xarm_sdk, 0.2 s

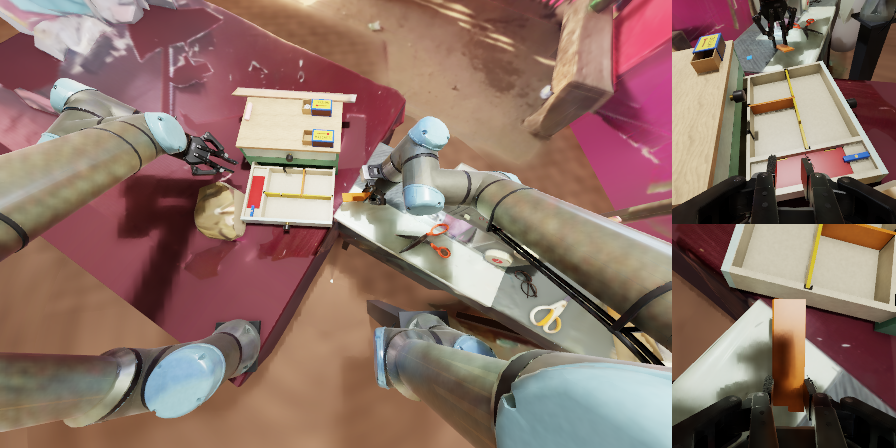R 474 -132 69, 3 27 -96, 99 13 6, 31. L 542 314 156, -5 -70 -71, -96 22 -15, 26. Camera 180 -2 680, 30 -3 -95, -3 -100 2
right.set_servo_cartesian([474.0, -131.8, 68.9, 176.2, -15.3, 98.5])
right.set_gripper_position(303)
left.set_servo_cartesian([541.7, 313.7, 155.8, -168.1, -43.7, -111.2])
left.set_gripper_position(255)

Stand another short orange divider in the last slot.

right.set_servo_cartesian([470.1, -62.2, 82.6, 166.0, -19.5, 121.7])
right.set_gripper_position(0)
left.set_servo_cartesian([509.4, 276.4, 156.8, -195.0, -43.3, -72.8])
left.set_gripper_position(256)
